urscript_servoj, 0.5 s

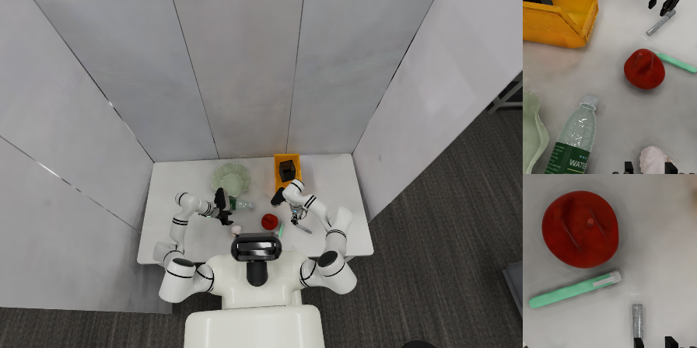R joints 49 104 -116 -75 -134 -102 171, 310 -205 75, -7 -14 -99, 82 -57 2, 26. L joints -27 -108 86 96 127 103 -127, 315 133 133, 7 -41 -91, -99 -17 0, 37. Camera -120 -20 1400, 47 -1 -88, -4 -100 -1
servoj([0.8493, 1.8075, -2.0173, -1.3028, -2.3322, -1.7790, 2.9796]) # right
rq_move(141) # right
servoj([-0.4794, -1.8805, 1.4947, 1.6733, 2.2211, 1.7939, -2.2231]) # left
rq_move(95) # left

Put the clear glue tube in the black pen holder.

servoj([0.8565, 1.8171, -2.0266, -1.2837, -2.3240, -1.7874, 2.9641]) # right
rq_move(138) # right
rq_move(99) # left
